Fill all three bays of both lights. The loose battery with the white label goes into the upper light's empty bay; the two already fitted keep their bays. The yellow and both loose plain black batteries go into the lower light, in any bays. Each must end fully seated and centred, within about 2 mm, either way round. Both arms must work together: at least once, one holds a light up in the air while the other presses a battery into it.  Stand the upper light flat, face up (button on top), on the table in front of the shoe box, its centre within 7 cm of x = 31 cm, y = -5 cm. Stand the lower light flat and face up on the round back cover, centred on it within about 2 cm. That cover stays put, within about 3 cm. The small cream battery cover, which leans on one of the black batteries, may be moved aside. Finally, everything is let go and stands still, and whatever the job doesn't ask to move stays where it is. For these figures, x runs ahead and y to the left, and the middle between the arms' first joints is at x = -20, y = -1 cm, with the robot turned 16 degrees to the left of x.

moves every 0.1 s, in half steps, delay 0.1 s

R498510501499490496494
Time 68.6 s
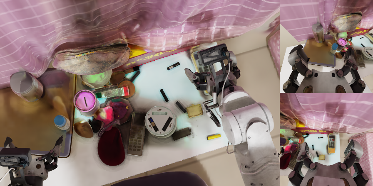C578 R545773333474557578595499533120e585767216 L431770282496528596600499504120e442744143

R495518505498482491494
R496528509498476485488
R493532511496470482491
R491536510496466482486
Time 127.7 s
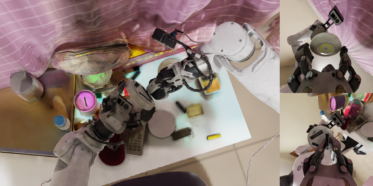C578 R504761307421551466553585504010e606730269 L501755305571456555429458557091e443764195

R502488509520500520540
R504492507523500523540
R502490507526500526540
R501490504528502526540e525502476
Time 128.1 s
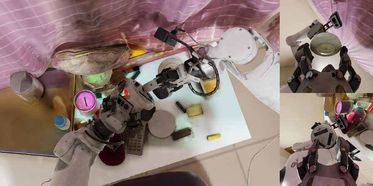C578 R503758307413542472537591520073e609731266 L501755305571456556429458557091e443764195

R498492501526502526540e521504477
R498496499523500523527
R498498499522500520513
R492504500513502512500
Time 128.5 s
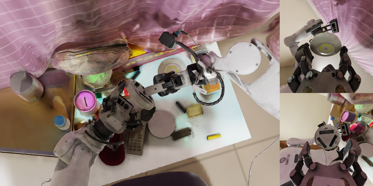C578 R502756306407529478520591537115e611733262 L501755305571456556429458557091e443764195

R488508499507502506500
R488506497
R494506500
R493506502
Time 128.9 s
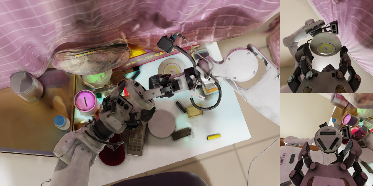C578 R499757305406527479517590539115e611735261 L501755305571456556429458557091e443764195

R491506502
R491506502
R495506503
R499504504
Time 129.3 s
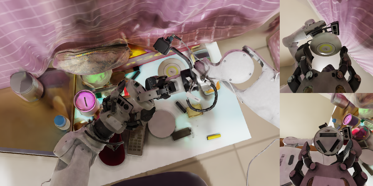C578 R497757304406527479517590540115e610735261 L501755305571456556429458557091e443764195

R499504504
R499504504502502499460
R501504504501502498460
R503502505500502500460
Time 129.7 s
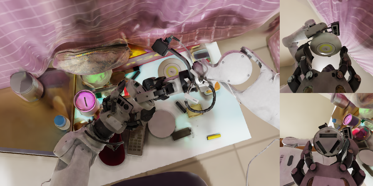C578 R496758304406527479517590540095e610736261 L501755305571456555429458557091e443764195

R503500505500502500460
R503500505500502500460
R503500505500502500460
R503498505
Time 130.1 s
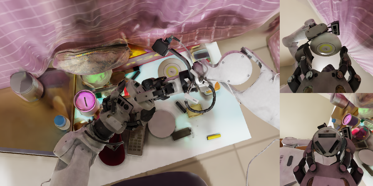C578 R496758304406528479518590540088e610736261 L501755305571456555429458557091e443764195

R503498505
R501498504
hold
L500500500500500500521
L500500500500500500521
L500500500500500500517
hold
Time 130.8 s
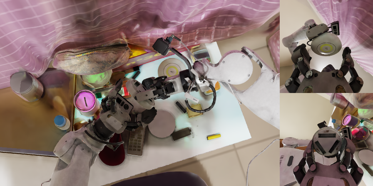C578 R497758304406527480518590540088e610735261 L501755305571456556429458557108e443764195

hold
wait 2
R501502498513498497490
R499502498526496496490
R498498493534494497490
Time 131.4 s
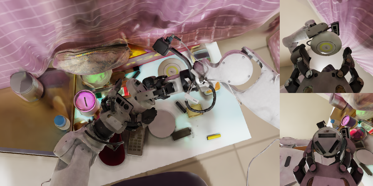C578 R497758305406530481519587545088e611735261 L501755305571456556429458557110e443764195

R498498493536494497490
R498498493536494497490
R498498493535494495490
R498498493535492495490
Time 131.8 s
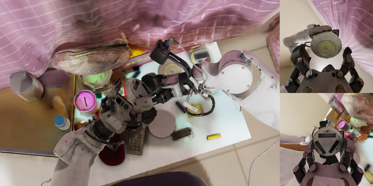C578 R496759304408538488520570569088e613733260 L501755305571456556429458557110e443764195

R498496493536492497490
R498498493536494497490
R498498493535494495490
R498500491532494496490
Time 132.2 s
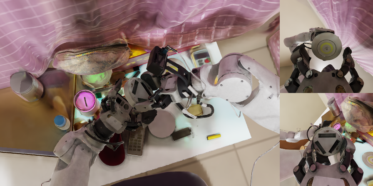C578 R496758305410543494518551584088e615732260 L501755305571456556429458557110e443764195

R498498491532494496490e506506487
R500500492517496498490e503508490 L500500500501500498460
R498498493 L500500500501500498460
L500500500500500500460
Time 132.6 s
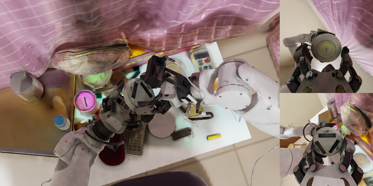C578 R496758304411545499517536592088e616732258 L501755305570456556429458557094e443764195

L500500500500500500460
L500500500500500500460
L500500500500500500460
hold
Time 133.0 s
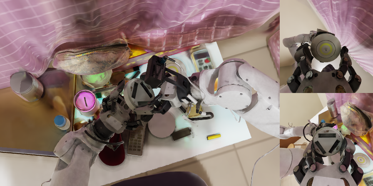C578 R496758304411545499517536592088e616732258 L501755305571456556429458557094e443764195

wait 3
R499500498500500500521
R499500498500500500521
R499500498500500500517
R503502503
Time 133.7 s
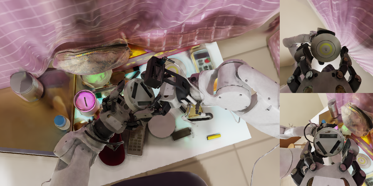C578 R496758303411545498516536592106e616732258 L501755305571456556429458557094e443764195

R503502503
R501502502
hold
R515490504
R528478505
R545484504503496495500
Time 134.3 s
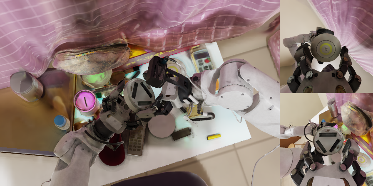C578 R499757304411545498517536592107e618730257 L501755305570456556429458557094e443764195

R554496500506492491500
R555520496507492489486
R553538489509490488486
R547544488507490487491
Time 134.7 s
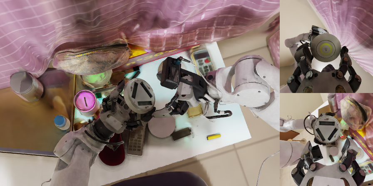C578 R509760302415552495512530595095e622726254 L501755305570456556429458557094e443764195

R545546485508490486487
R549550486508490486488
R548552484508490486493
R550554484508490486488
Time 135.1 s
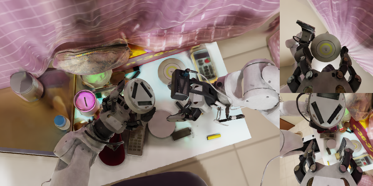C578 R519770300421561492508522597082e626723251 L501755305570456556429458557094e443764195

R550552482508488486489
R550552484506488485493
R547552486506490485487
R547552486508490486488
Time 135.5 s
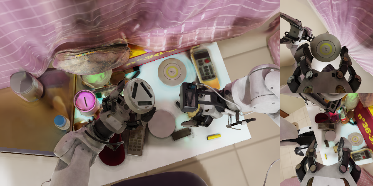C578 R529780296428569490501516599067e628721248 L501755305570456556429458557094e443764195

R548552482507488487493
R550552482507488487488
R552554483508490486489
R548552484506490485494
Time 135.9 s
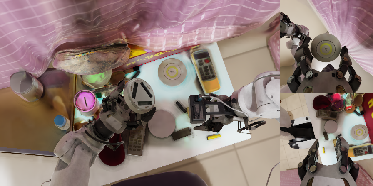C578 R539791293437576489494509599050e630719245 L501755305570456556429458557094e443764195

R548552482506488485488
R550552484508490486488
R550552482508490486493
R548550482506488487481
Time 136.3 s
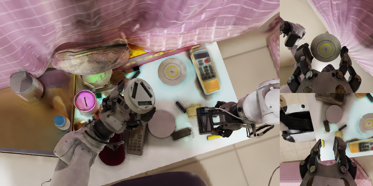C578 R548800291445583489487504599039e631718243 L501755305571456556429458557094e443764195

R542546482505490489482
R537538487505494489490
R530530489504494491500
R518518494503496495500
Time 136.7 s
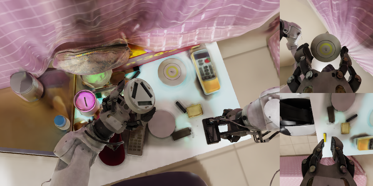C578 R556809288453587489480501598021e632717242 L501755305571456556429458557094e443764195

R514516493501498496500
R514516495501496496500
R516516496
R511512497503498497500
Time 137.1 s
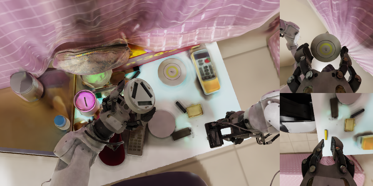C578 R559813287456589489477500597021e632717241 L501755305570456556429458557094e443764195

R512512495
R510510494501498496500
R509510496501496496500
R507510498
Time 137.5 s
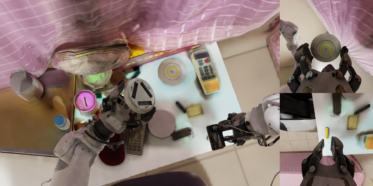C578 R562815286458590490476499597021e632716241 L501755305570456556429458557094e443764195

R503506497e500492506
Re500490506
R501496504
R498496506
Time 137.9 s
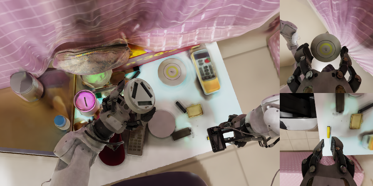C578 R562816285459590490475500597021e632716242 L501755305570456556429458557094e443764195

R499498504
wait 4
R490512499
R482520497
R481522495
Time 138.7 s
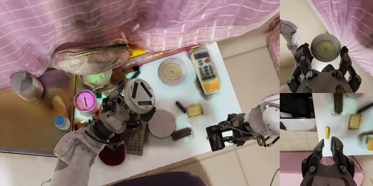C578 R560817286458590490475499597021e632717242 L501755305570456556429458557094e443764195

R487518494
R491516496
R493514496
R493514494
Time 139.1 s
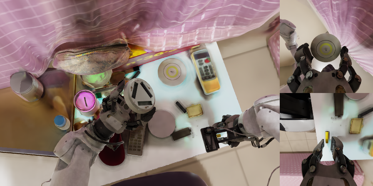C578 R558820285458590490475499597021e630720243 L501755305570456556429458557094e443764195

R493516494
R497512497
R501508498
R501510498e498494508
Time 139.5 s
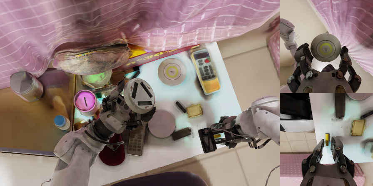C578 R557822285458590490475499597021e630722243 L501755305570456556429458557094e443764195

R501508498500500500478e500494508
R503504497501500498478
R500500500500500500491
R500500500500500500492
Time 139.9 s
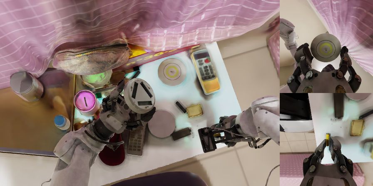C578 R557822286458590491476499597009e630721244 L501755305570456556429458557094e443764195

R501502498500500500492
R500500500500500500492
R498486499
R496472501499500502492
R484452506498500506492
R477438510497500510492
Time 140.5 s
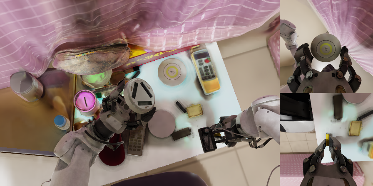C578 R556817285457589489476500597009e630720244 L501755305570456556429458557093e443764195

R463422515498498516492
R456414517497498518492
R449408520497500520492
R447406519497500520492
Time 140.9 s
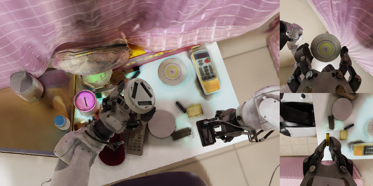C578 R548803287447584486476501597009e631717244 L501755305570456556429458557093e443764195

R447404519497498520492
R447404519496498522492
R445404521496498522492
R445406521496498522492
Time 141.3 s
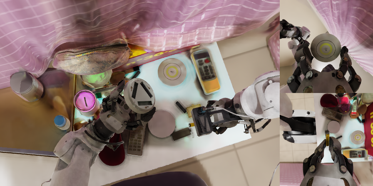C578 R537784290435574482476502597009e630716246 L501755305570456556429458557093e443764195

R443404520496498522492
R445406521496500522492
R440414523496500524492
R434424524494500523492
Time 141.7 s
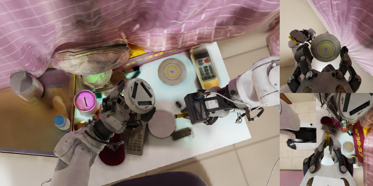C578 R524762294423560478475502597009e627717252 L501755305570456556429458557093e443764195

R430438523494500523492
R430450523496498524492
R450472516495498517492
R471486509497500510492e487502517
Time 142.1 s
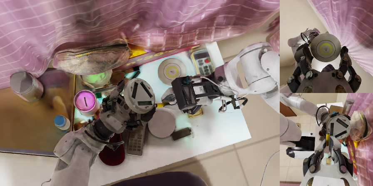C578 R511752298415546475473502596009e622721258 L501755305570456556429458557093e443764195

R482492506498500506492e495494511
R486496505499500504492
R486496505
R486496505499500504492
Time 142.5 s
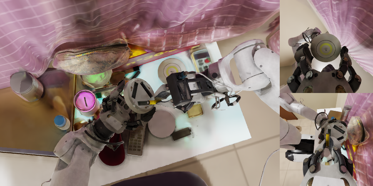C578 R508751299413543475474503596009e620722260 L501755305570456556429458557093e443764195

R486494505498500506492
R493498504
hold
hold
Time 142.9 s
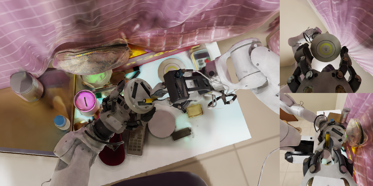C578 R506750300412541475474503596009e618723262 L501755305570456556429458557093e443764195

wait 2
R492510498
R485520496499500498492
R487518494
R491512496
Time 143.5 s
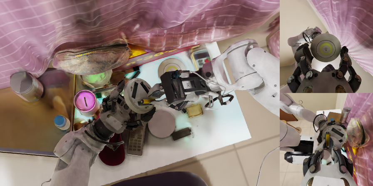C578 R504753299413542475474503596009e617724262 L501755305570456556429458557093e443764195

R494508498
R496506499
R498504499500502500514
R500502500500502500505
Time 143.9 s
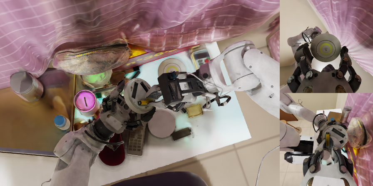C578 R503754299413542475474503596009e617725262 L501755305570456556429458557093e443764195

hold
hold
hold
hold
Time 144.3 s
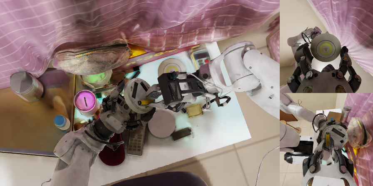C578 R503754299413542475474503597013e617724263 L501755305570456556429458557093e443764195

hold
R502494501502500484500
R506486502506502470500
R502478501509498473493
R500484500508498477493
R494494498504498486500e491480518
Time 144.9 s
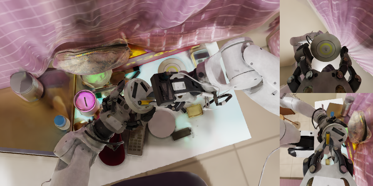C578 R504753299423559478476505597004e616720266 L501755305570456556429458557093e443764195

R492498498e496488509
R492506500
R492508500
R492508498
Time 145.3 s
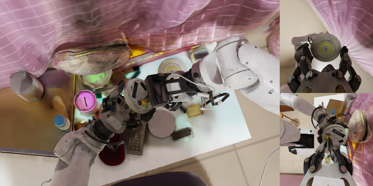C578 R503753299424561478475504597003e615718268 L501755305570456556429458557093e443764195

R493510496
R493512496
R493510496
R495508497
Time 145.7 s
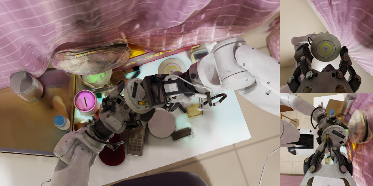C578 R502754299424561478475504597003e614719268 L500755305570456556429458557093e443764195

R497506495
R497506495 L502498499
R497506495 L502498499
R497506495 L502496499
R497506495 L502496499
R497506495 L502496499
R497506495 L502496499
R497506495 L502496499
R497506495 L502496499
R497504495 L502496499
R499504496 L502496499
R499506496 L502496499
R497508495 L502496499
R497510495 L502496499
R497508495 L502496499
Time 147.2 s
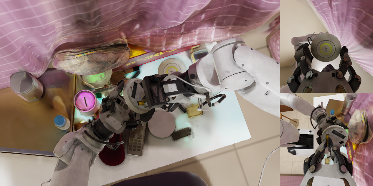C578 R501754299423561478475504597003e614719268 L500756305570456556429458557093e443764195

R497506495 L502496499
R497506495 L502496499
R497506495 L502496499
R499506496 L502496499
R499506496 L502496499
R497506495 L502496499
R497506495 L502496499
R497506495 L502496499
R499506496 L502496499
R499506496 L502496499
R497506495 L502496499
R497506495 L502496499
R508500500499502498500 L502496499
R520494503 L502496499
R541494511498508493505
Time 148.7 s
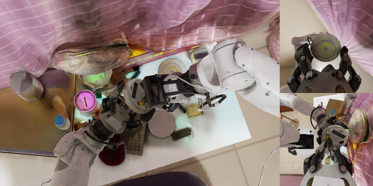C578 R502754299424561478476505597003e615718267 L501755305570456556429458557093e443764195

R553494518499514489505 L499504502
R564500523498520485516 L498504501
R568504524498522485515 L498504501
R553504518499516487509 L499504502
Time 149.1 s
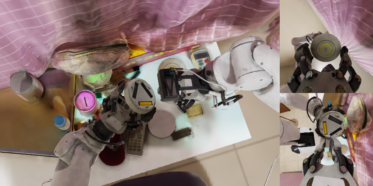C578 R516755303428568487490509599019e621714262 L501755304570456555429458557093e443764195

R552510516497518487500
R559518518496524484500
R554518516496520484500
R543530511496520484500
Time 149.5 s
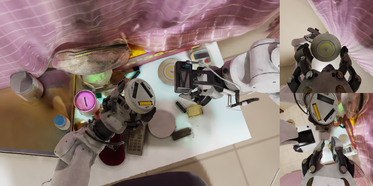C578 R526757307433574494504511599020e626711258 L501755305571456555429458557093e443764195

R542544513495526480500
R530534504495516486500
R513540497497516489500
R510562501496524482500
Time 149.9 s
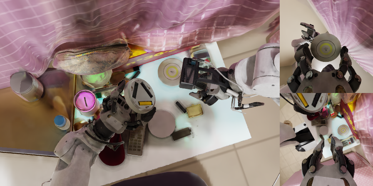C578 R533765310443582504523512597020e627710255 L501755305571456556429458557093e443764195

R506556493495516486500
R501554490495514488500
R500564494496520484500
R497564489494518484500e483534510
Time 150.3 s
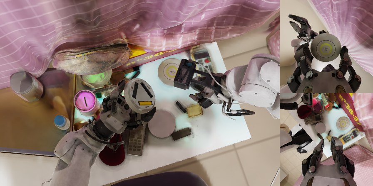C578 R535778309454588509539511591020e626713256 L501755305571456556429458557093e443764195

R495564488493518486500e480536511
R494570490495520486500
R498566491495518486500
R498566491493518486500
